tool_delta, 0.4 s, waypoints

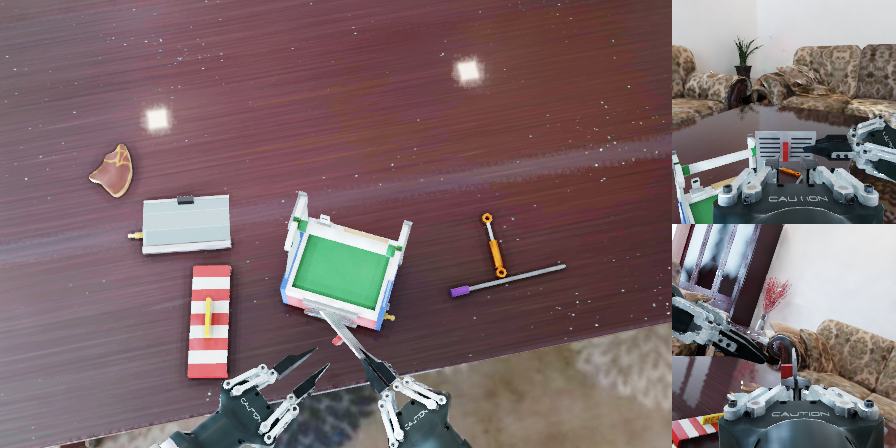R 33 921 184, -64 0 76, 72 -34 61, 4. L -24 914 174, 76 18 63, 64 0 -77, 24. Camera 1148, 0 93 36, 100 0 0

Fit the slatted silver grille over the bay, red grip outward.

R500500500500500500496 L498497536501500500501
